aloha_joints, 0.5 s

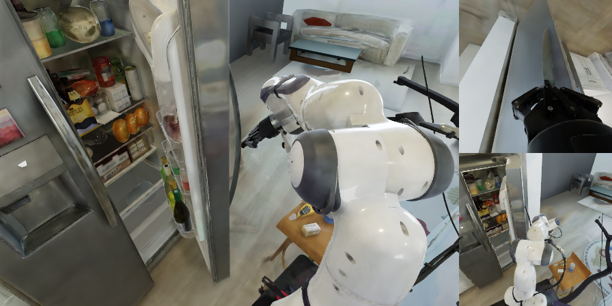R joints -39 8 -3 -116 52 125 -106, 549 -315 1144, 58 35 -74, -53 85 0, 0. Camera 33 238 1756, 55 -51 -66, -68 -74 0
[-0.676, 0.139, -0.060, -2.023, 0.909, 2.176, -1.853, 0.00]

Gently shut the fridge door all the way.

[-0.565, -0.020, 0.039, -2.227, 0.880, 2.381, -1.661, 0.00]
